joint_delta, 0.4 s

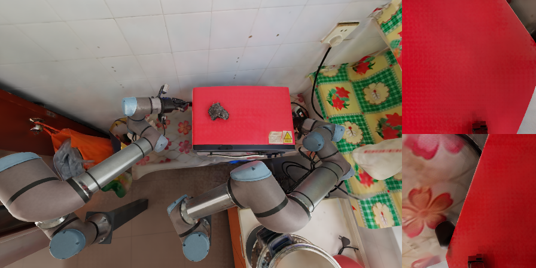R joints 31 -44 62 -89 -44 -78, 644 -727 121, 51 57 -65, -33 82 46, 0. L joints 51 -54 87 -179 -115 -18, 660 -233 238, 31 -81 -50, 66 56 -49, 0. Camera 303 -291 976, 26 0 -97, 2 -100 1

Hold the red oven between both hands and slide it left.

R511470553475504509501 L511481525490485508500
